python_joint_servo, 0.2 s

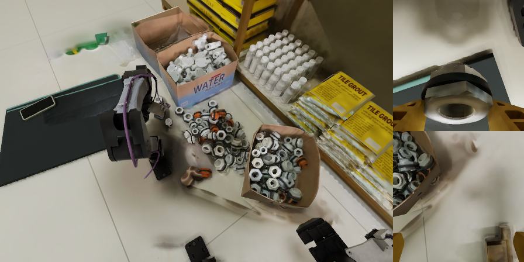R joints -12 77 98 -84 -6 -12, 270 -273 316, 47 0 -88, 1 -100 1, 93. L joints 69 65 47 -69 -16 101, 18 404 114, -25 15 -96, -52 -85 0, 46. Camera 33 -87 784, 22 41 -89, 89 -46 1
right.servo_j([-0.218, 1.336, 1.713, -1.466, -0.098, -0.209])
right.gripper.move(0.093)
left.servo_j([1.197, 1.129, 0.816, -1.212, -0.285, 1.755])
left.gripper.move(0.046)

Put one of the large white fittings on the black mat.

left.servo_j([1.398, 1.180, 0.871, -1.220, -0.294, 1.729])
left.gripper.move(0.041)
